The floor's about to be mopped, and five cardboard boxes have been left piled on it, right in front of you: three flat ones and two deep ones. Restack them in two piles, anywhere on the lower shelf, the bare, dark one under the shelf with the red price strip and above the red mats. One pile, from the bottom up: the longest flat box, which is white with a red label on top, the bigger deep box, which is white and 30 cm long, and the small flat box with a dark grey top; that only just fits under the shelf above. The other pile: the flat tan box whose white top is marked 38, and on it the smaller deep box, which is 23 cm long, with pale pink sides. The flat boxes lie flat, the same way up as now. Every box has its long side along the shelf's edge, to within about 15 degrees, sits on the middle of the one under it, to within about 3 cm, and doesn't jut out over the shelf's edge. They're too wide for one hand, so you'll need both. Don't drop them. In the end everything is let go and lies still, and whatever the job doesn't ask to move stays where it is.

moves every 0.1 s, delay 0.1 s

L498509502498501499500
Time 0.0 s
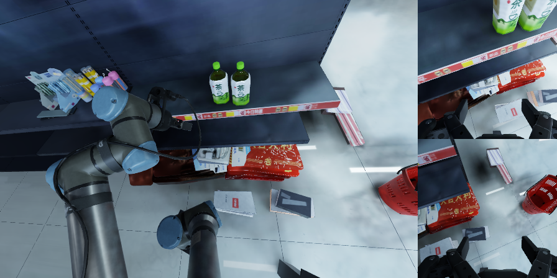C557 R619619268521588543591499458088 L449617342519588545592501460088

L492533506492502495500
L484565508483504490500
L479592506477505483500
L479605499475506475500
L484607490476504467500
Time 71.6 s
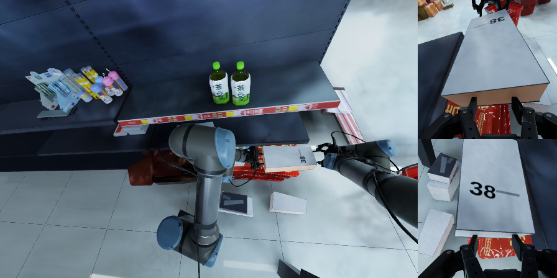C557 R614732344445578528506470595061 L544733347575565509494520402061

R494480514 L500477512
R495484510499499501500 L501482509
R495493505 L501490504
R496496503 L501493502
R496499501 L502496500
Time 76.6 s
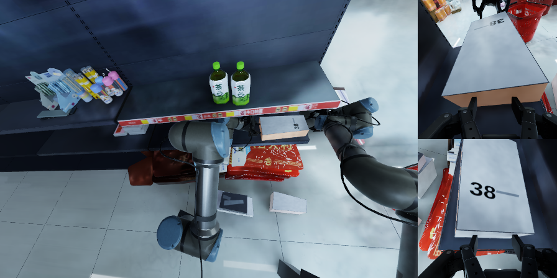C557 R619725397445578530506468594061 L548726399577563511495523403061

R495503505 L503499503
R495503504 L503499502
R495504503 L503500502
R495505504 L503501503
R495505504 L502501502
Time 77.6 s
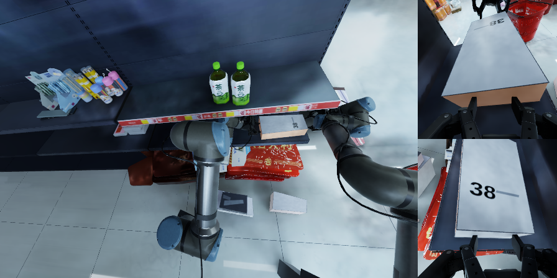C557 R619727400445578530506468594061 L548728402577563511495523403061

R495505501 L503500499
R495504501 L503500500
R495504501 L503500500
R495504501 L503500500
R495504501 L503500499
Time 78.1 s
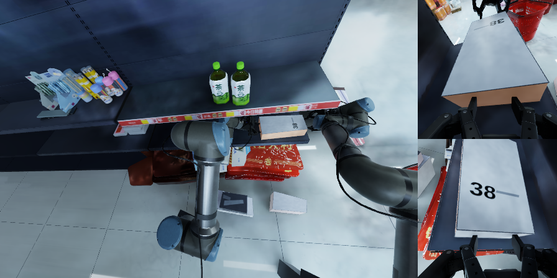C557 R619728401445578530506468594061 L548729403577563511495523403061

R495504501 L502501499
R494504501 L502501499
R494504501 L502502499
R494503501 L502502499
R494503501 L502501499
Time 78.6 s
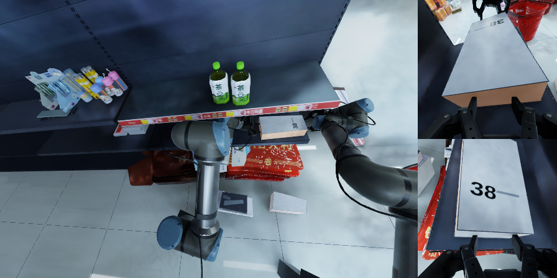C557 R619729401445578530506467594061 L548730403577563511495523403061

R494503501 L502500498
R494503501 L502500498
R494503500 L502500498
R494503500 L502500498
R494503500 L502500498
R494503500 L502500498
R494503500 L502500498
R498503500 L498500498
R502503499 L494500499
R511497499 L486494499501501499500
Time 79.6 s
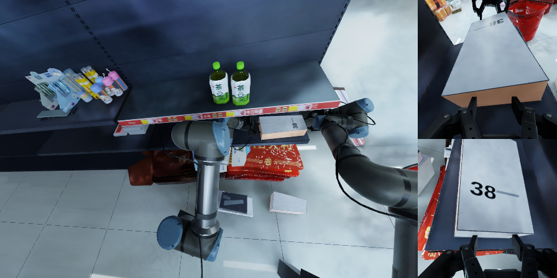C557 R619729401445578530506467594061 L548730403577563511495523403061

R520491498 L480486501
R527481489501506497500 L483475485504498498500
R528477479502511494500 L489469470506497496500
R531470472502515491500 L494464458508496494500
R532468473502514491500 L494463458508496494500
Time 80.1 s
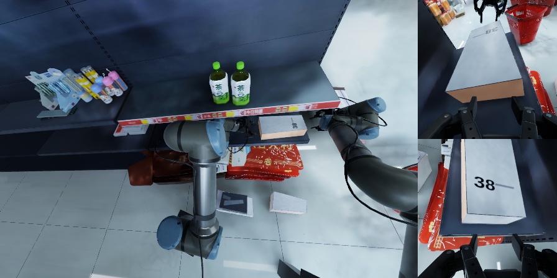C557 R628722396451580535512466593061 L542722395579559516498528404061

R532468472502515491500 L493463457508495494500
R533468471503515491500 L493463456509495494500
R532468472503515491500 L494464457509496494500
R531469472502514491500 L494465458508496495500
R526474477501512493500 L495470465506497496500
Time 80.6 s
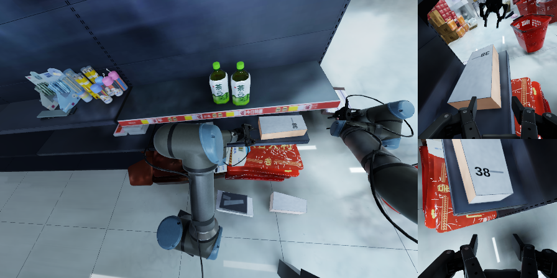C557 R642708383473584547527460587061 L539706376582549529508540409061

R522479481501510494500 L496475471505497496500
R515487488501507497500 L497484482504498497500
R510491492501505498500 L498489488503498498500
R505497496 L499495495
R502499498 L500496498
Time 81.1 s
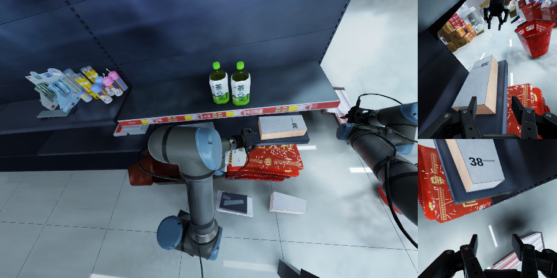C557 R650700377485584551535456583061 L537698365583543535513545412061

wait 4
R502504500
R506517501501499500500
R512538501
R518561500503498500500
R522578497504499501500
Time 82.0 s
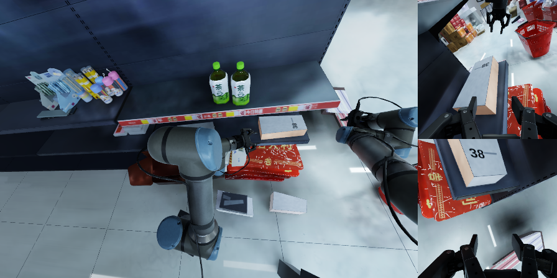C557 R653708377485584553535455582061 L537697365583543535513546412061

R524594491505498501500
R524609482505498501500
R523619472506497500500
R520624460506497500500
R514628447506497500500
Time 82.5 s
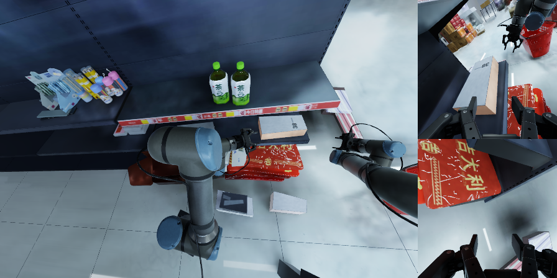C557 R664754369483579559532448579061 L537697365583543535513546412061

R506628435507497500500
R497625424508498499500
R487617415508498499500
R478608409507498498500
R469597405507497498500
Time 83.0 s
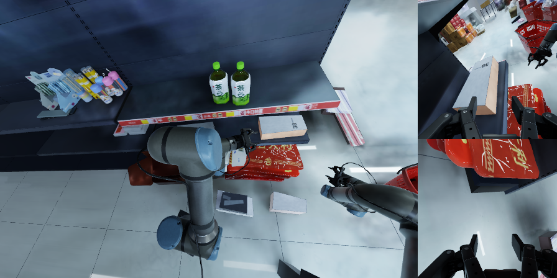C557 R664810337481571568529438573061 L537697365583543535513546412061

R462584406507497498500
R457570410506498498500
R456557417506498498500
R458545427505499498500
R463534439504499499500
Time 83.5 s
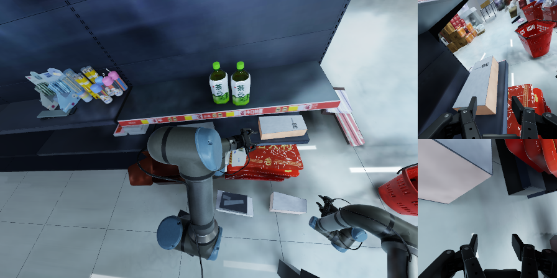C557 R647843297482564574524429567061 L537697365583543535513546412061

R470523455503499499500
R481513472
R491506488
R497502497
R498502498
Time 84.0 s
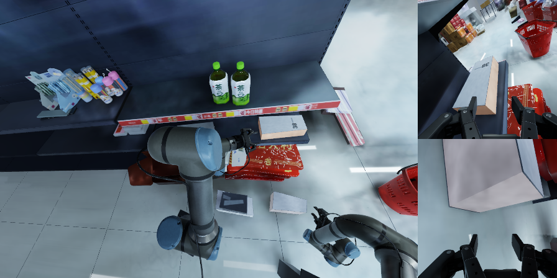C557 R637851282482562577522427564061 L537697365583543535513546412061

R498501499
R498501499
R498501499
R498501499
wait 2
L504509499498501501500
L514534495494502504500
L528572488488504508500
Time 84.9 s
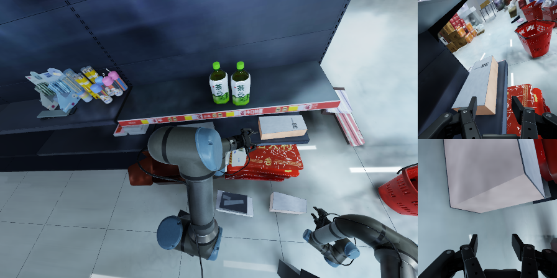C557 R637851281482562577522427564061 L538699365583544534512545411061

L540609475482506513500
L545638457479509518500
L529595466486506513500
L525605452486508515500
L521625433483509519500
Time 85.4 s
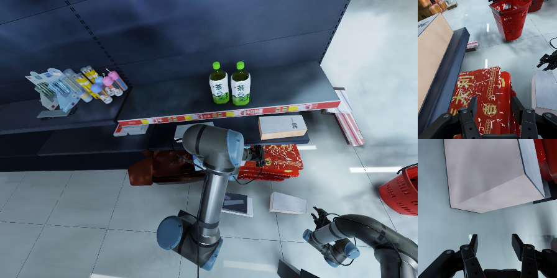C557 R637851281482562577522427564061 L553744351574566513496523403061

L518610440486509516500
L506604434488509517500
L497609424488510519500
L497594432489509517500
L488575441492508514500
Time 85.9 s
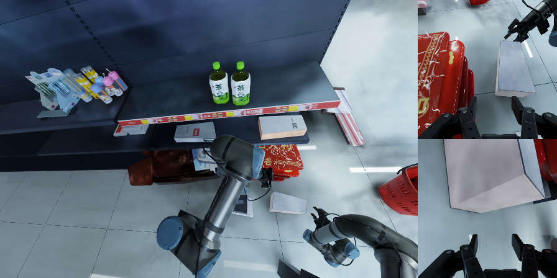C557 R636851281482562577522427564061 L558797320551585486478497402061

L485564447494507512500
L485564446494507512500
L492528476497503505500
L497508494
L499502499
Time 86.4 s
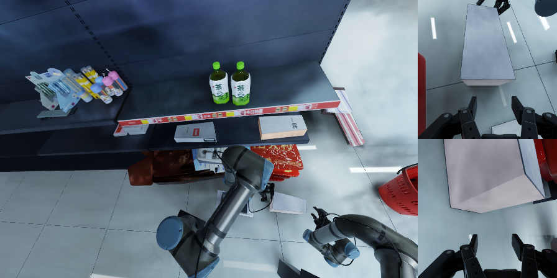C557 R636851281482562577522427564061 L553819301537590476471486405061

L499502499
hold
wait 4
R499501500 L500504500500500500460
R498502501 L501507500500500500460
R498503501 L501511500500500500460
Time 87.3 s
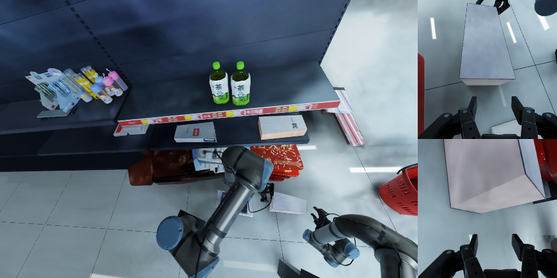C557 R636851281481562577522427564061 L553820301537590475471486405053

R498503501 L502511499500500500460
R498503501 L501513499500500500469
R497503501 L502513499500500500480
R497503502 L502514499500500500489
R497504501 L502514499
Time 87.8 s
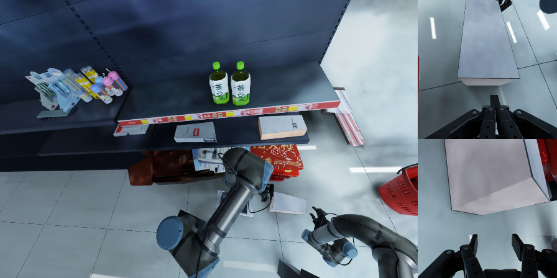C557 R635853281481562577522427564061 L554826301537590475471486405001

R498504502 L502515499
R498504501 L501515500
R497503502 L502515499
R497503501 L501514499
R497503502 L502514499
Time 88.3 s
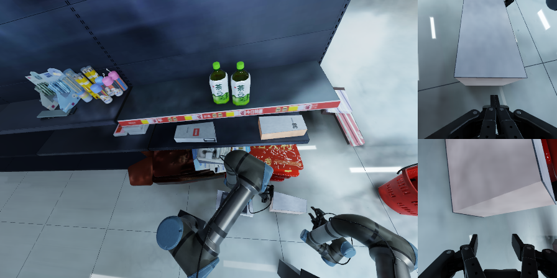C557 R633854282481562577522427564061 L555832301537590475471486405000

R497504501 L502514499
R497504502 L502515499
R497504501 L502515499
R497503502 L501515499
R497503501 L502514499
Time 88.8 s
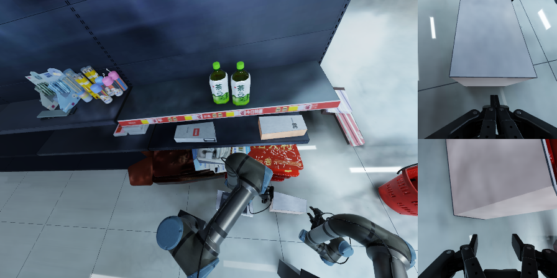C557 R631856283481562576522427564061 L556839300537590476471486405000

R497503502 L501515499
R497504502 L502515499
R497504502 L501515498
R497503501 L502514498
R497503501 L502514498
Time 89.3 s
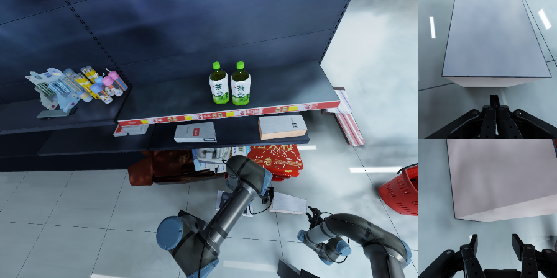C557 R630858283481562576522427564061 L557846300537590476471486405000

R497503502 L502514499
R498503501 L501510499
R498502501 L501509499
R498502501 L501509499
R498502502 L501510499
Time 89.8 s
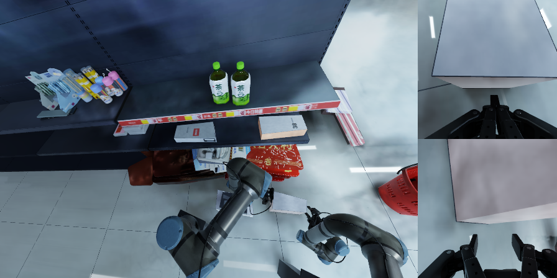C557 R628859283481562576522427564061 L558851300537590476471486405000

R498502501 L501509499
R498502501 L502508498
R498502501 L502507498
R498502502 L502506499
R498501502 L502505499
